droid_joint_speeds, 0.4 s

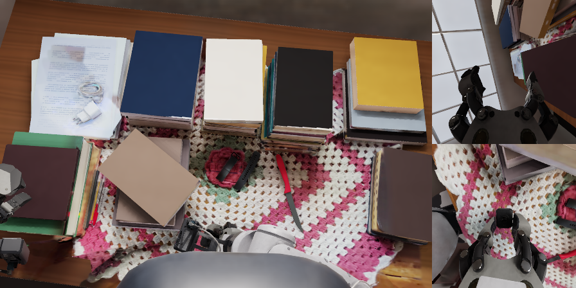R joints -67 -59 30 -121 -61 -6 73, 235 18 55, 13 45 -89, 96 -29 -1, 34. L joints 80 32 -24 -119 94 52 21, 310 386 265, 77 -54 -34, -28 19 -94, 95. Camera 188 6 1001, 29 2 -96, 6 -100 0

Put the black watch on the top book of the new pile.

[0.13, -0.15, 0.04, 0.00, 0.08, 0.09, 0.18, 0.82, 0.00, 0.00, 0.00, 0.00, 0.00, 0.00, 0.00, 0.21]
